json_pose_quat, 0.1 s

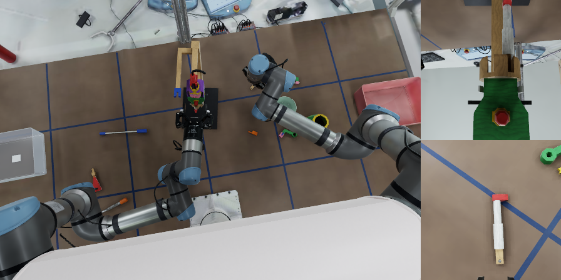R 636 -307 117, 17 -11 -98, -83 -55 -8, 27. L 488 -1 347, 94 -21 -26, 22 98 0, 82. Camera 155 -8 1347, 18 -3 -98, -18 -98 -1
{"right": {"position": [0.636, -0.307, 0.117], "rotation": [0.011, 0.875, -0.474, 0.101], "gripper": 0.027}, "left": {"position": [0.488, -0.001, 0.347], "rotation": [0.605, 0.086, 0.789, -0.066], "gripper": 0.082}}

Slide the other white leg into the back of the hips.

{"right": {"position": [0.646, -0.325, 0.088], "rotation": [0.059, 0.891, -0.436, 0.113], "gripper": 0.028}}
